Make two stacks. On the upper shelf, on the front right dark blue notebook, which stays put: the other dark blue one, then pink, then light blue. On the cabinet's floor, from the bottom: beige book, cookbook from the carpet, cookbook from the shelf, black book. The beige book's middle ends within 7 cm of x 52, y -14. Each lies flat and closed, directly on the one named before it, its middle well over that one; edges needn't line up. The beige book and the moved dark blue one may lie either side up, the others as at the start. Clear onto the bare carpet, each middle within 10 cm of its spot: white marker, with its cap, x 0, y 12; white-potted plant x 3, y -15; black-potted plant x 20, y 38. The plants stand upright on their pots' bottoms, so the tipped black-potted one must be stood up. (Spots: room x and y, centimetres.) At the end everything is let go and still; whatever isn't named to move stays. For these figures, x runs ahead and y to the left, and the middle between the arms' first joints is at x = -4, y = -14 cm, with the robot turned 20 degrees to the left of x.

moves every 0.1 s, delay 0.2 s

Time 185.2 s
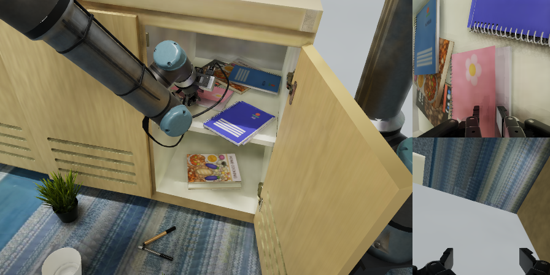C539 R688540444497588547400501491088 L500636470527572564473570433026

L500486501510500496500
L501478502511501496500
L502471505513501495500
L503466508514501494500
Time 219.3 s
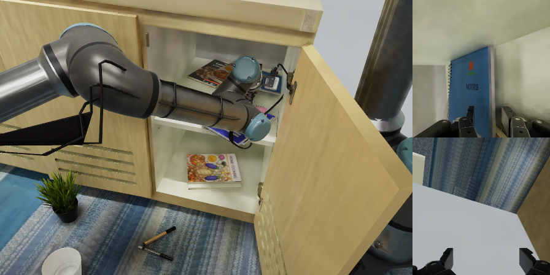C539 R688540444497588547400501491088 L555638496528559576480581445040

L500504506
L500504506
L500504505
L500504504
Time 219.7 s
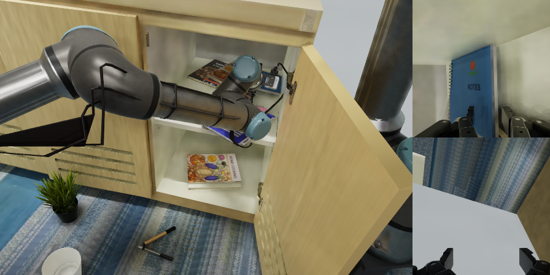C539 R688540444497588547400501491088 L555638497528559576480581445040

L500504504
L500504504
L500504504
L500504504
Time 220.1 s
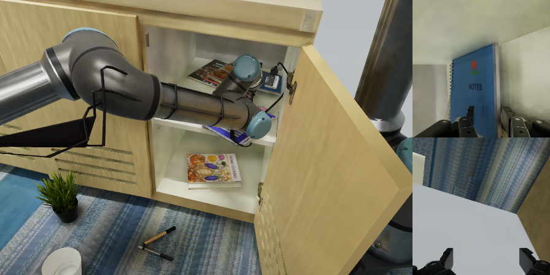C539 R688540444497588547400501491088 L555638498528559576480581445040

L500504504
L501504504
L500504503
L500504504
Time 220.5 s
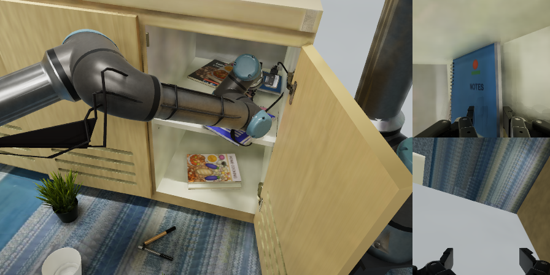C539 R688540444497588547400501491088 L555638499528559576480581445040

L500504504
L500504504
L500504503
L500504502
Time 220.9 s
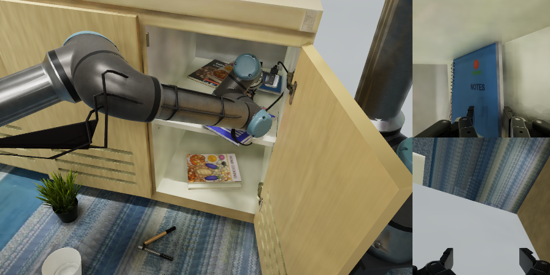C539 R688540444497588547400501491088 L556638500528559576480581445040

L500504501
L499504501
L499504500
L499504500
